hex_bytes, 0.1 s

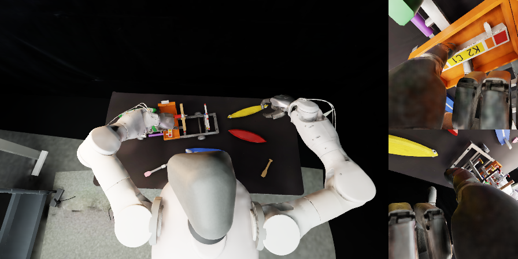R 363 935 434, -36 93 -4, 4 -3 -100, 26, tips -43 -80 193, -39 -115 197, -20 -80 98, 0 -81 92, 18 -88 81. L -140 1105 400, -4 99 16, 96 -1 28, 20, tips -40 82 189, -39 116 195, -16 79 100, 3 80 94, 21 85 83. Camera 1156, 0 94 34, 100 0 0

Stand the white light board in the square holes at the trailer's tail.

800800800800800800B118008008008008008008008008008008008008008008008087FF7C6800800800EDB800800800800800800800800800800800800800800800
